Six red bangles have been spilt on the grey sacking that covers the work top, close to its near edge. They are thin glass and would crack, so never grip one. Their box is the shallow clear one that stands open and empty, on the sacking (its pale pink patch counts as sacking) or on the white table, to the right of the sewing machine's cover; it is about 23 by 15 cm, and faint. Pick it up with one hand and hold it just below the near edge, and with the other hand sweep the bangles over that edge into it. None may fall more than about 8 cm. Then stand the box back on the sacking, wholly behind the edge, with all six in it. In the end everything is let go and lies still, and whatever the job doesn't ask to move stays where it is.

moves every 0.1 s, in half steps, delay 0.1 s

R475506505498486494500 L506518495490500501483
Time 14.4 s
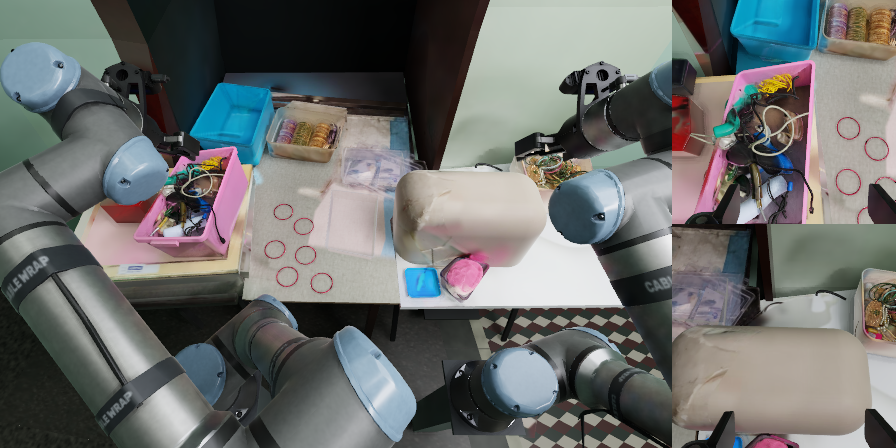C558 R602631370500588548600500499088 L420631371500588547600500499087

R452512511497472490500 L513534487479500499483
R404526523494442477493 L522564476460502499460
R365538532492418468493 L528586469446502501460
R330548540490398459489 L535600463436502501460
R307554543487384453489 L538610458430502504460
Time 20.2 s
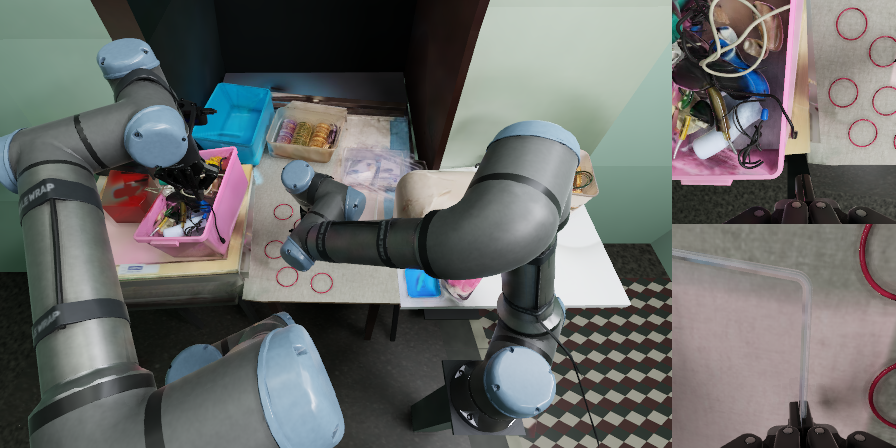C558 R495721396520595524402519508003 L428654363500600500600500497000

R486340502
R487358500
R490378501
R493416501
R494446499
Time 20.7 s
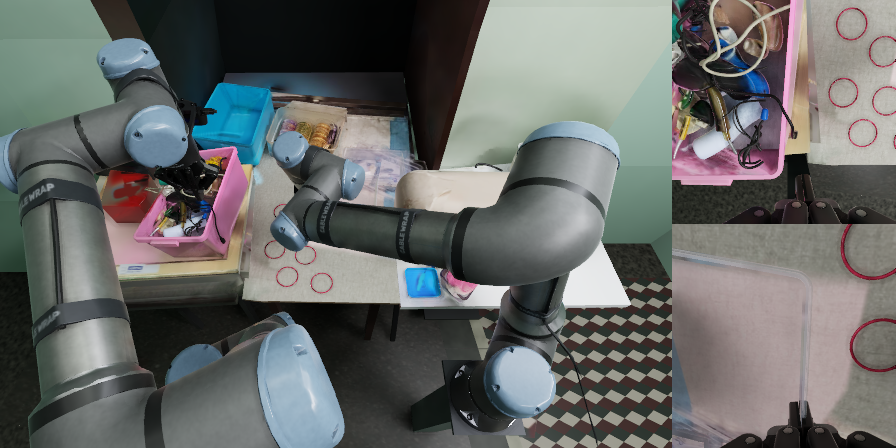C558 R494703397520595524402519508003 L428654363500600500600500497000

R497468500
R497482500
R497490500
R497494500
R497496500
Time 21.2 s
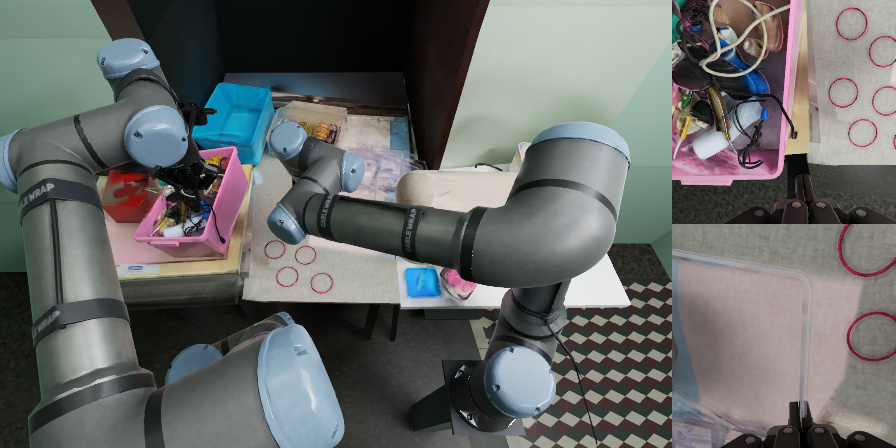C558 R494700397520595524402519508004 L428654363500600500600500497000

R498496501
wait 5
R502504477500490500497
R503508453500480500497
R504516405500458500497
R505524366500440500497
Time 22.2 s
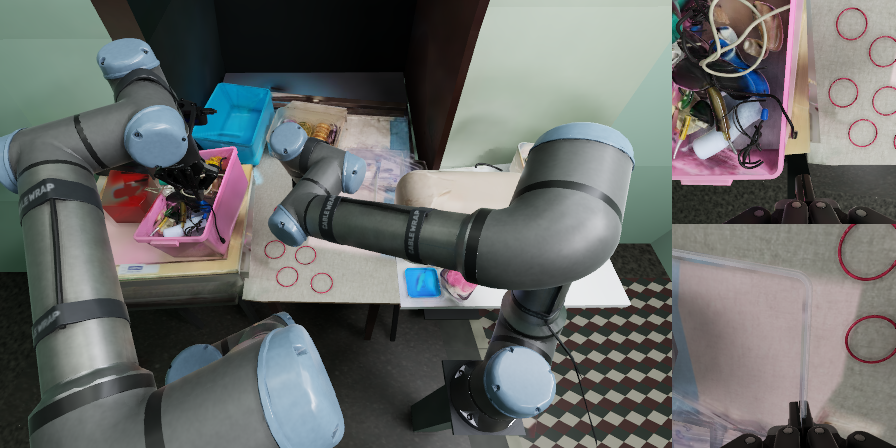C558 R493700393519595525402519503004 L428654363500600500600500497000

R507530333500424500497
R509534311500412500497
R510536296500406500497
R511538288500404500497
R511538285500402500497
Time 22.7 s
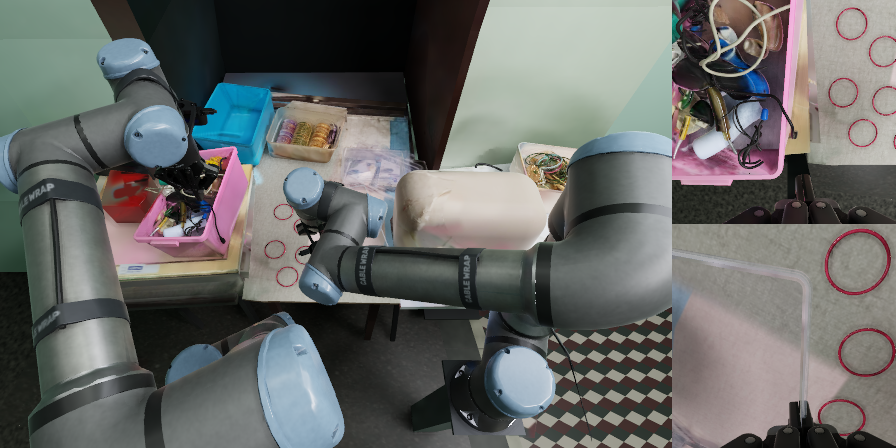C558 R494704364505595531411518458004 L428654363500600500600500497000

R511538282500402500497
R511540282500400500497
R511540282500400500497
R513540284500400500497 L510520499500512500500
R514540283502400499497 L521540501500522500500
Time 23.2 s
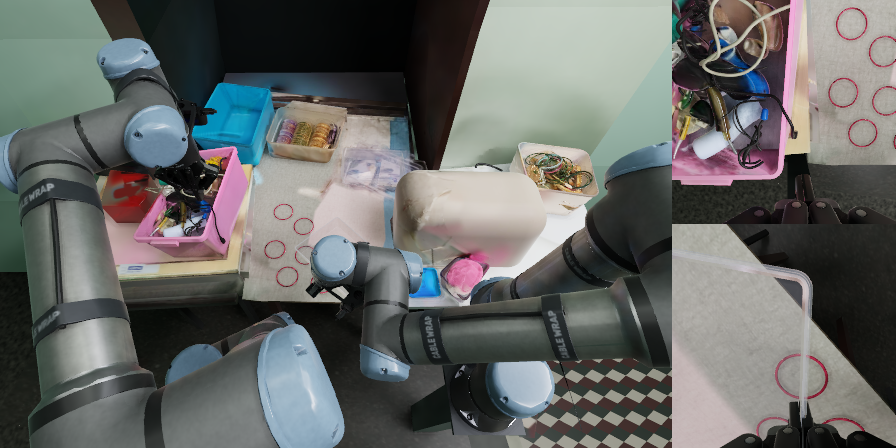C558 R495709334490595530439518423004 L428654363500600500600500497000

R513544284502398499497 L541578499500540500500
R512550287502398499497 L558608501500556500500
R508572316500412500497 L571632501500568500500
R504592346500426500497 L579648502500578500500
R500616391500450500497 L584656501500582500500
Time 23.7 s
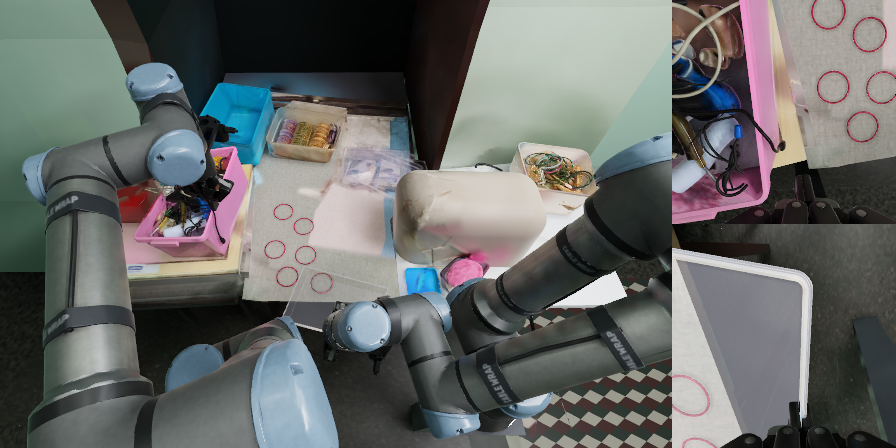C558 R496717303477595522484519403004 L435668364500600500596500472000

R495634426500468500497 L587660501500584500500
R493646457500484500497 L588662500500584500500
R492652478500492500497 L588664500500584500500
R487634500 L587664498500586500500
R483614517 L587664498500586500500
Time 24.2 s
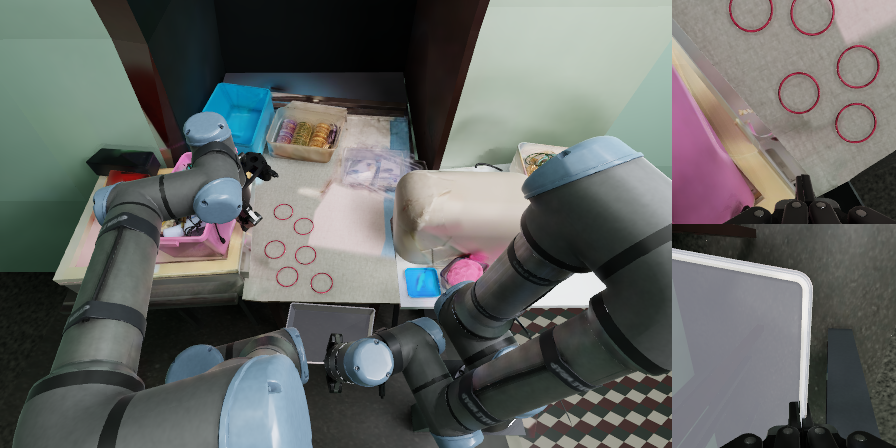C558 R494739294474595519497518402004 L449694364500600500572500431000

R475578536 L581662497500584500500
R468550552 L573660497500580500500
R460528562 L557650497500560500500
R455514568 L544642497500540500500
R458508569 L529622497500524500500
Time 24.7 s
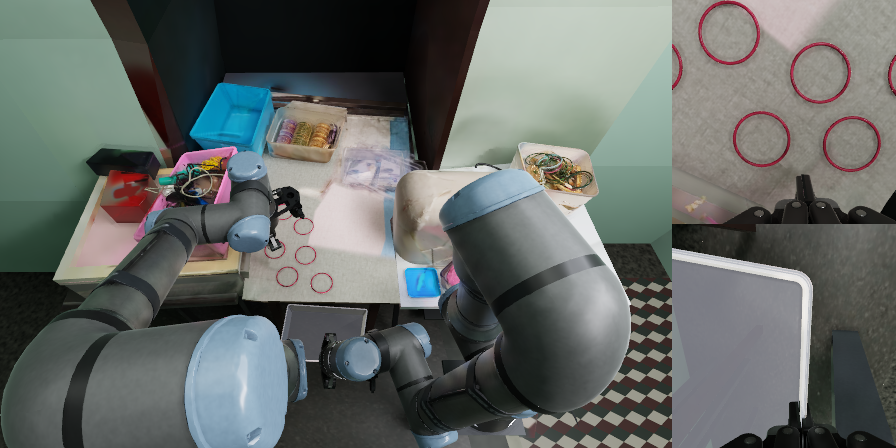C558 R490746300474595519497518402004 L458715364500600500544500410000

R459504566 L519606497500512500500
R471502550 L510574497500506500500
R481502534 L506548498
R490502519 L503526497
R496502511 L503514497
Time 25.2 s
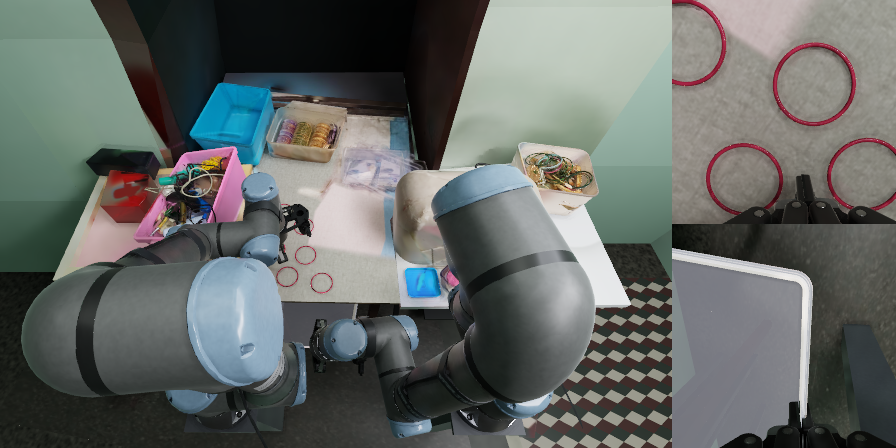C558 R485747308474595519497518402004 L460728364500600500540500408000

R499502506 L502506499
L502504499
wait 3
L500510497
L502518496
L502522496
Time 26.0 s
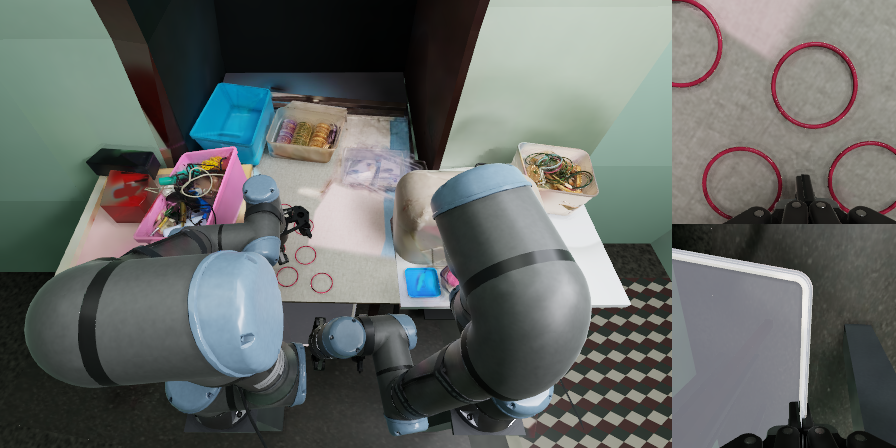C558 R485747309474595519497519402004 L461729364500600500540500408000

L500524497
L500518497
L499514498
L500510500
L500506500
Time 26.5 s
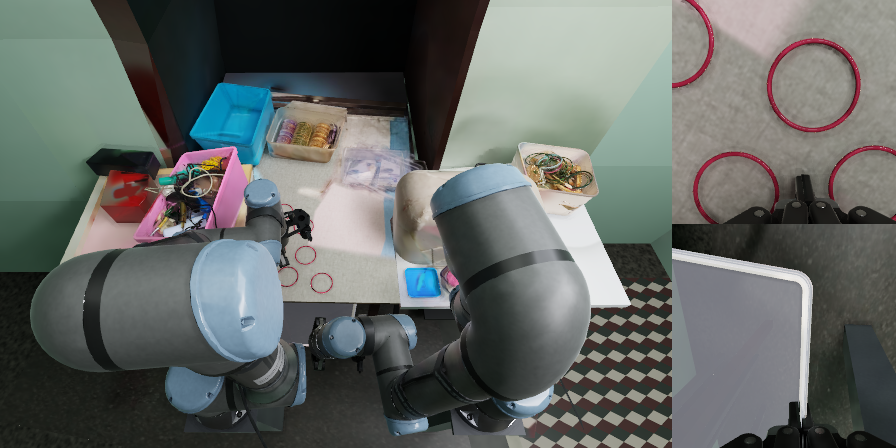C558 R485747309474595519497519402004 L461732364500600500540500408000

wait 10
L500498500
L500496500
L506496485
L511496473
L523498447
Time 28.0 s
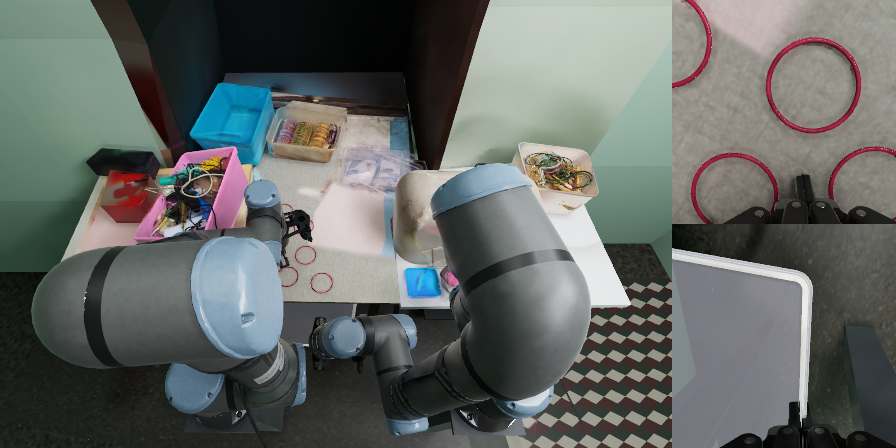C558 R485747309474595519497519402004 L461732363500600500540500408000

L532498426
L543500402
L549500384
L553500373
L555500366
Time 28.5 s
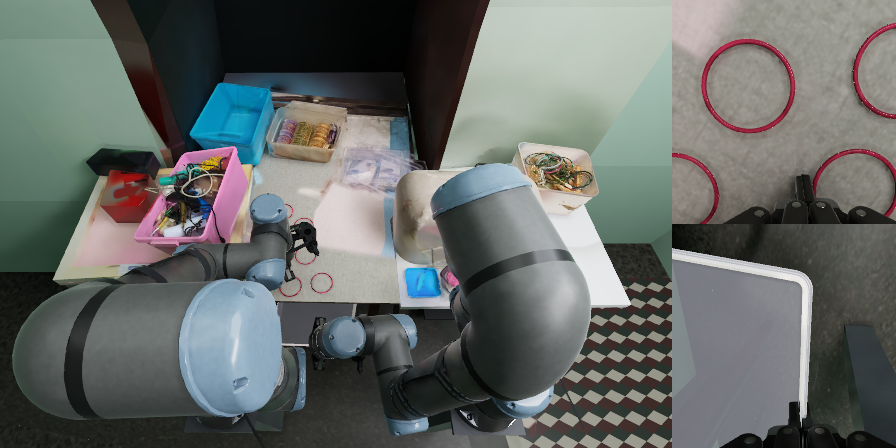C558 R485747309474595519497519402004 L467732350500600500540500408000

L547494385
L540488404
L518476456
L500466500
L466472572
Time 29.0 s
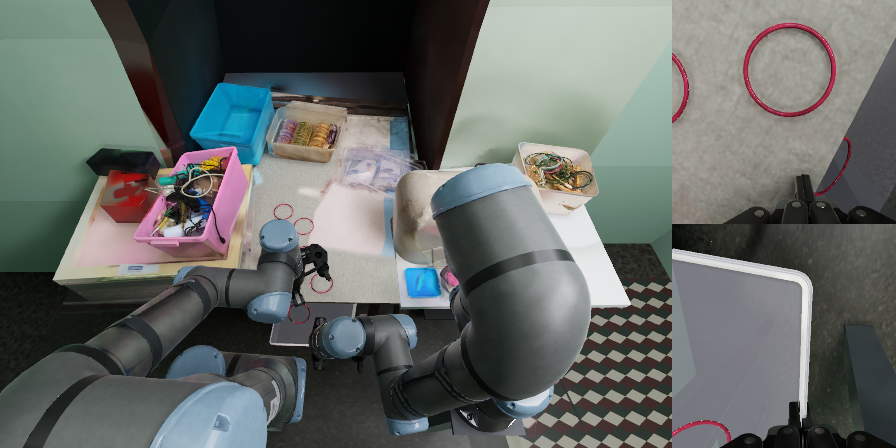C558 R485747309474595519497519402004 L472730337500600500540500408000

L440478634500496500500
L415488680
L401494710500494500500
L393500722502494499500
L390506727502494499500
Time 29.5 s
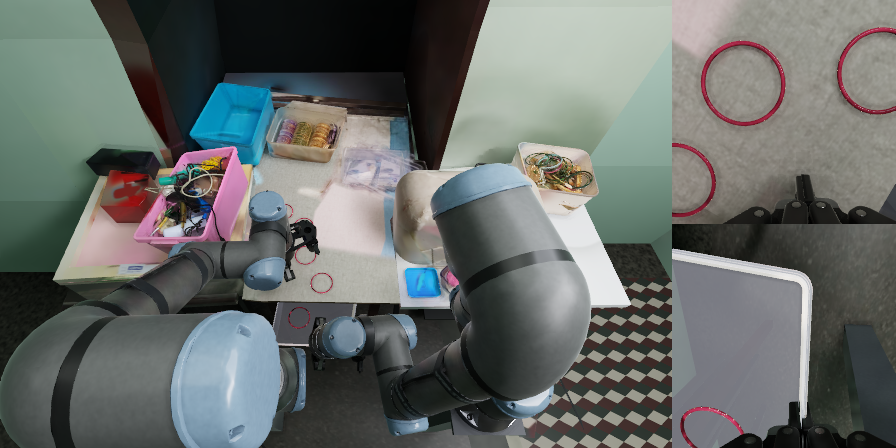C558 R485747309474595519497519402004 L463728359500600499541499409000

L404514694
L420524663
L444526611
L464526569
L486518527
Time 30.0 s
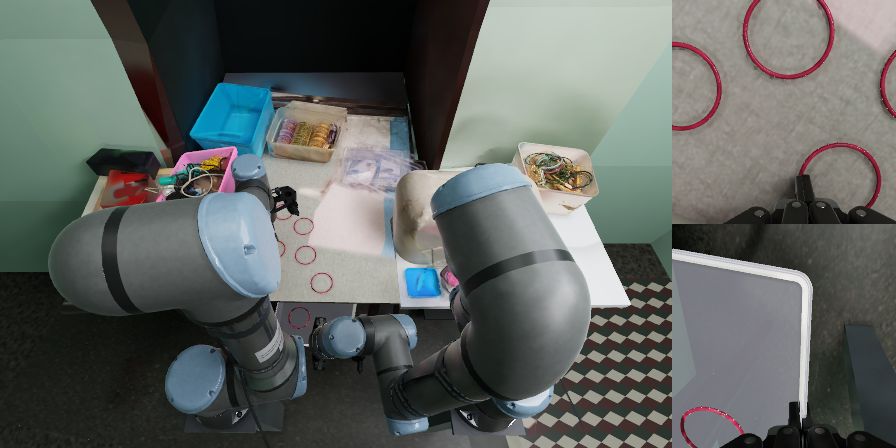C558 R485747309474595519497519402004 L451730383500600500543500410000

L502510496
L519504461
L532502435
L544500409
L551500392
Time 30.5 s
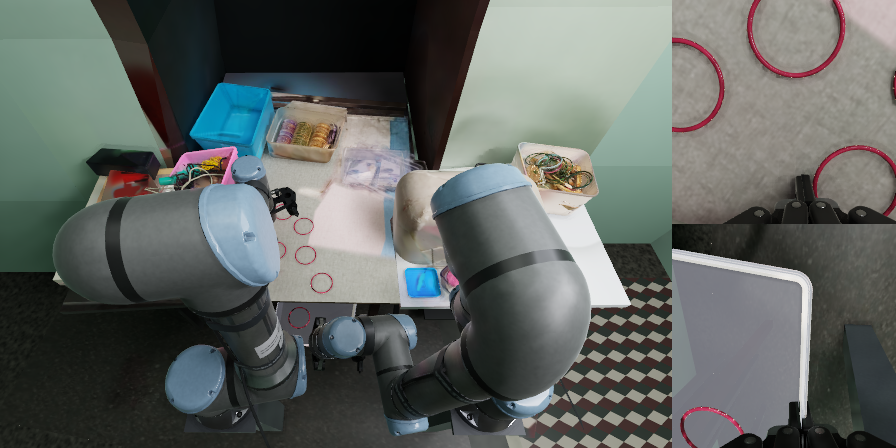C558 R485747309474595519497519402004 L452732379500600500543500410000

L558500382
L560500375
L561498371
L561498371
L563498369
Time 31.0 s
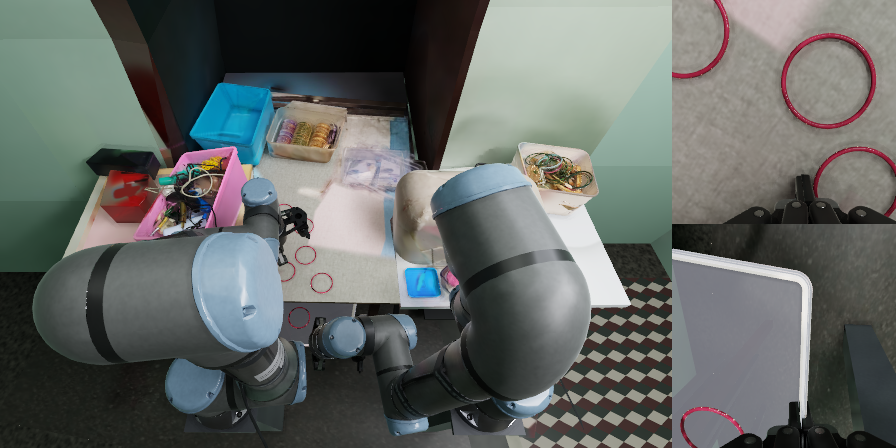C558 R485747309474595519497519402004 L461732361500600500543500410000

L563500369
L562500368
L562500368
L553494388
L543488407
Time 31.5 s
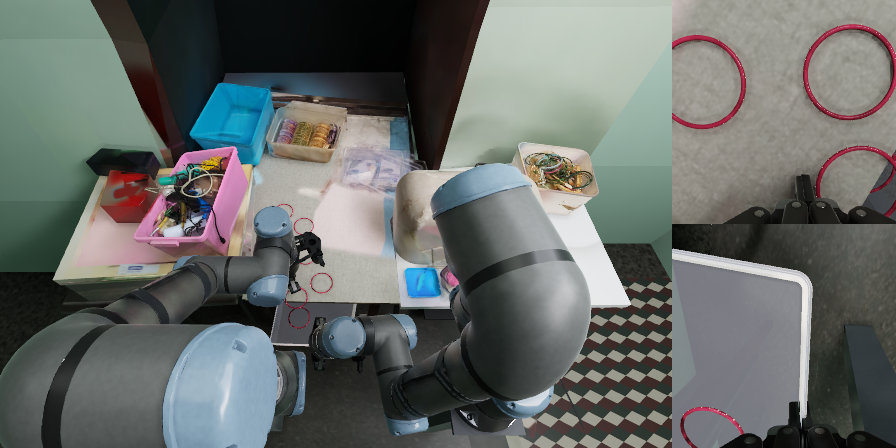C558 R485747309474595519497519402004 L470732342500600500543500410000

L519478458500506500500
L500468500500514500500
L525472552500540500500
L558480595500564500500
L588492622500580500500
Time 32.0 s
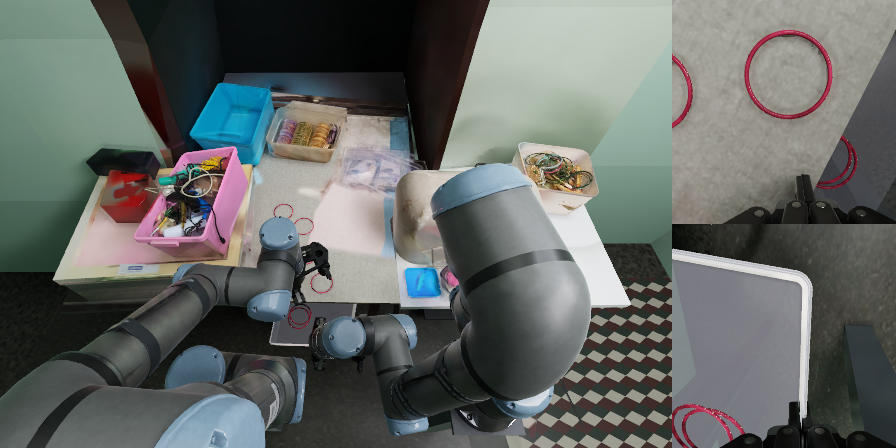C558 R485747309474595519497519402004 L474728340500600500534500406000

L611504634500590500500
L603514620500572500500
L590522602500550500500
L562520571501528502500
L539514543501514502500
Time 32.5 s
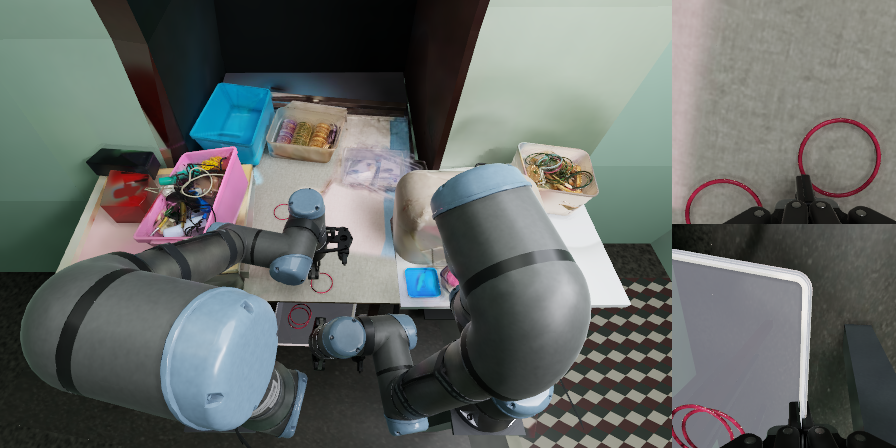C558 R485747309474595519497519402004 L488730357500600499498499400000

L520508525501506502500
L510504512
L505502506
L502500506
L501500504
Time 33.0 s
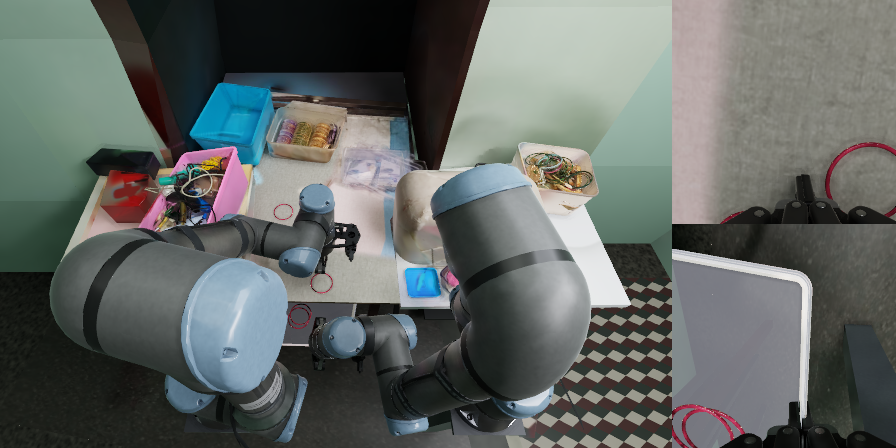C558 R485747309474595519497519402004 L491731359500600500495500400000

L501498504
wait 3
L501502502502502499500
L503506500
L502506490
L501506476
L500504453
L497502434
